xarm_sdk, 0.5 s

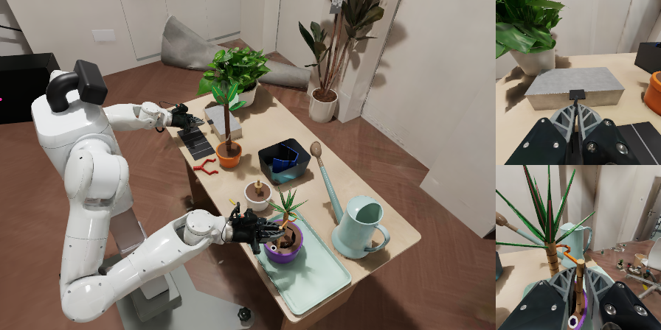R 413 -409 196, 92 -30 -26, -31 -95 0, 10. L 442 322 64, 89 -10 -44, -11 -99 0, 0. Camera 83 -829 1082, 31 59 -74, 89 -46 0
right.set_servo_cartesian([413.0, -408.5, 196.5, -179.9, -74.6, -18.1])
right.set_gripper_position(99)
left.set_servo_cartesian([442.3, 321.9, 64.1, 179.7, -64.1, -5.9])
left.set_gripper_position(0)

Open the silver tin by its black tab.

right.set_servo_cartesian([407.0, -395.3, 193.2, -179.5, -74.6, -18.5])
right.set_gripper_position(0)
left.set_servo_cartesian([442.3, 322.2, 64.2, 179.5, -64.0, -5.8])
